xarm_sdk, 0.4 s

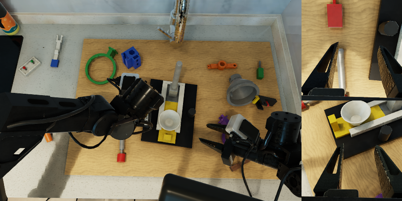R 368 -45 91, 19 87 -46, 96 -26 -10, 38. L 377 167 75, 44 8 -89, 19 -98 1, 48. Camera 194 62 706, 34 10 -93, 27 -96 0
right.set_servo_cartesian([368.4, -45.3, 90.8, -168.0, -61.8, 64.2])
right.set_gripper_position(353)
left.set_servo_cartesian([377.4, 166.8, 74.7, 179.6, -26.8, 11.1])
left.set_gripper_position(442)

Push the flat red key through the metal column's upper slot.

right.set_servo_cartesian([265.8, -33.3, 121.4, -138.0, -59.4, 28.4])
right.set_gripper_position(289)
left.set_servo_cartesian([388.0, 205.7, 56.1, 180.4, -29.6, 12.1])
left.set_gripper_position(459)
